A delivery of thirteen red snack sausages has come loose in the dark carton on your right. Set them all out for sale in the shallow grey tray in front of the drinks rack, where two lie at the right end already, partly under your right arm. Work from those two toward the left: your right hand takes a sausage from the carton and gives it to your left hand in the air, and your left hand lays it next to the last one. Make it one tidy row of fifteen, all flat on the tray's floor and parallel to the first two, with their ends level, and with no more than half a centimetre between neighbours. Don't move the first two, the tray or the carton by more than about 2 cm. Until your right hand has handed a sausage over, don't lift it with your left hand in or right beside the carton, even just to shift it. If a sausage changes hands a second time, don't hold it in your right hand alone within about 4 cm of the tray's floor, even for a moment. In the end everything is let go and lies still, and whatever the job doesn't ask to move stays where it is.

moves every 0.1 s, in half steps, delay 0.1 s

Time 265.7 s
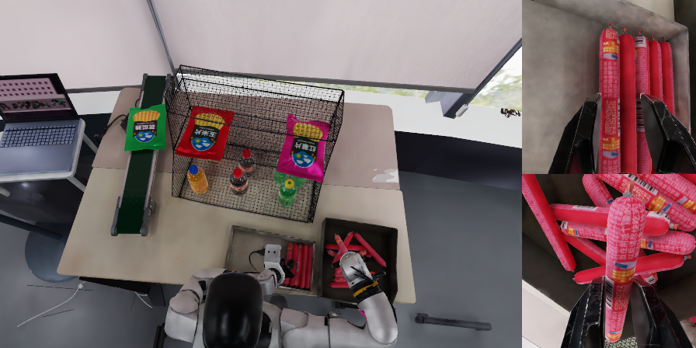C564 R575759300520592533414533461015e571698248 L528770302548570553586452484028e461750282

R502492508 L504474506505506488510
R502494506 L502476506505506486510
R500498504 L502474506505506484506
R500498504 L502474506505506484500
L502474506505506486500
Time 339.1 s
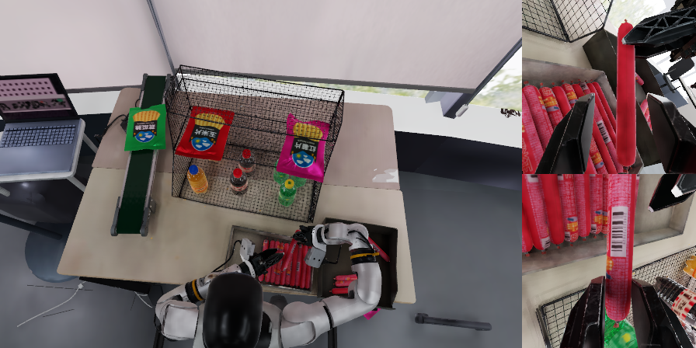C564 R531753315444581518419442512016e570713270 L520754305586515548541423451038e437754265

R476494509514478495490
R482494509512484495490
R488494507508490498490
R492494506506494500490
R490492506506496500490
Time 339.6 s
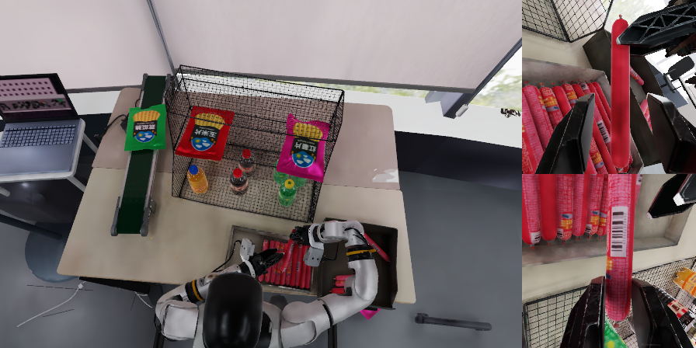C564 R529753315444581516418443501016e569715273 L520754305586515548541423451038e437754265

R490492506506496500490
R490492506506496500490
R494494506
R496496502
R498498500
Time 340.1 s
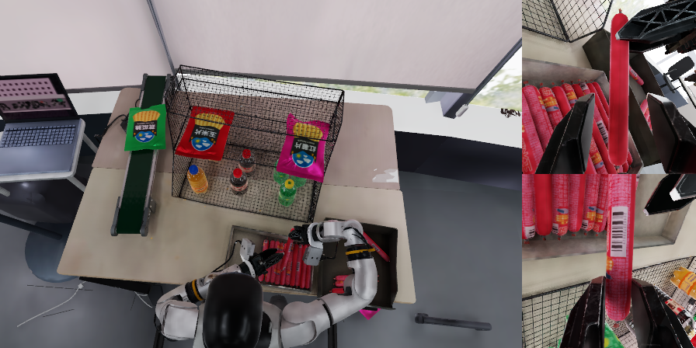C564 R528753316444581517418443499016e568715273 L520754305586515548541423451038e437754265

hold
hold
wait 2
L510502508
L521502515504500500500
L529506523
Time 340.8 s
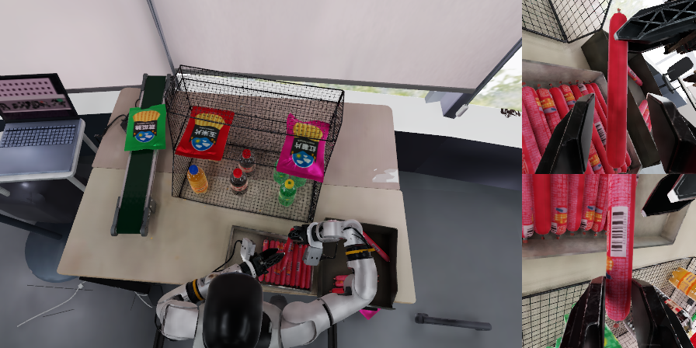C564 R528752316444581517418443498016e568715273 L521754305586515548541423450038e438754266

L533508525506500500500
L529508521504500500490
L525508519502500502490
L513504511500500502476
L506502506500500502480
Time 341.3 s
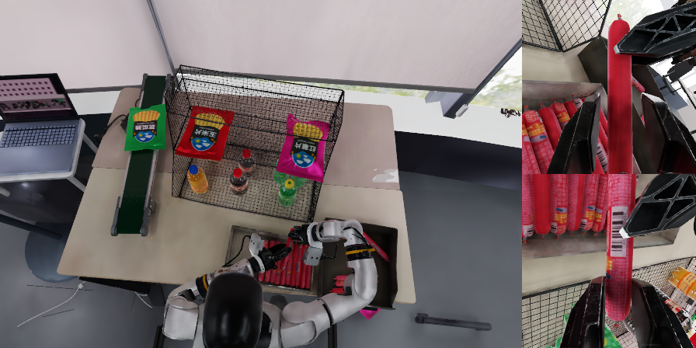C564 R528752316444581517418443498016e568715273 L527755309586513548540424449024e444755269

L500502502500500502491
L502500502500500500494
L502500502500500500494
L500502502502500500494
R500500500500500500514 L500500500
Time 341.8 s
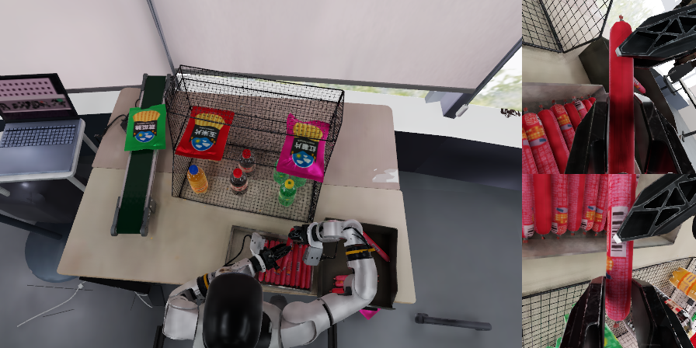C564 R528752316444581517418443498016e568715273 L528755310586514549541424449016e445755270

R500500500500500500509
R500500500498500500505
hold
hold
hold
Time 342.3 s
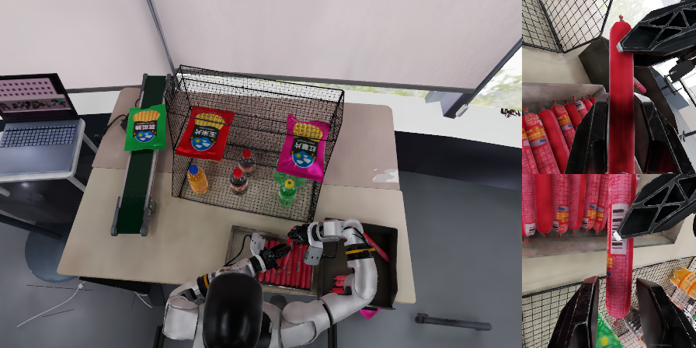C564 R529752317444581517417444498025e568714273 L528755310586513549541425448016e445755270

R510486496498502502512
R524472493498506500512
R538474488492522500506e513456471 L488502501496498506490
R543484486486534501500 L476506499494496510490
R547496478482540501500 L456510498489492519504
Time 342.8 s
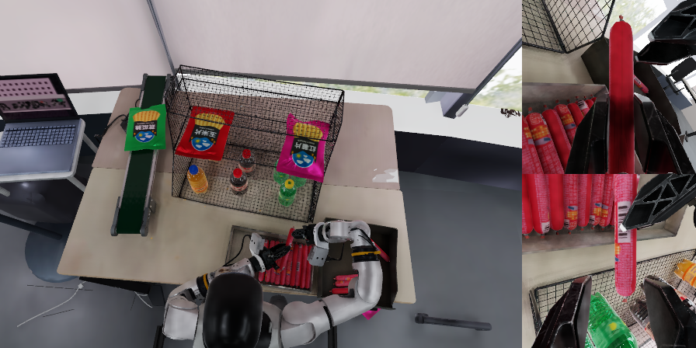C564 R534748315447582519417445507036e570710270 L527756310585516550543426449015e444755270

R547500474482542503500 L442512497485490523500
R557506467480542501500 L436514493483488529490
R560508465482542501500 L438514491483488529490
R564510463482542501500 L442516491481486531504
R566512461484542501500 L444520495481486531500
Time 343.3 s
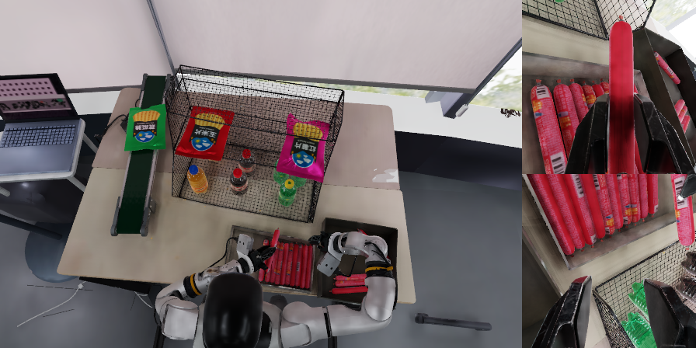C564 R547749308454586524424448540036e572702259 L514759309575537554562432460015e436752269

R543508474488528501500 L464514496487492521490
R547510472488528499500 L468514497489492519490
R556514465488532501500 L468518497487490523504
R555514467488530499500 L472514497491492520500
R554516465488530499500 L476516497489492521490
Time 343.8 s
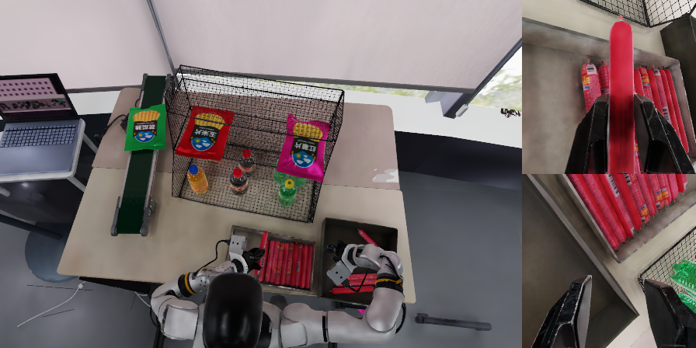C564 R558750301460588526436453561036e571696252 L505763308563555555576441472015e434751271

R562520459486534499500 L474520497489490523490
R556516463488530499500 L478516499489492521504
R558518461488530499500 L484520497489492521500
R564522455486534497500 L486524495487490525490
R558520459486530497500 L488524497489492521490
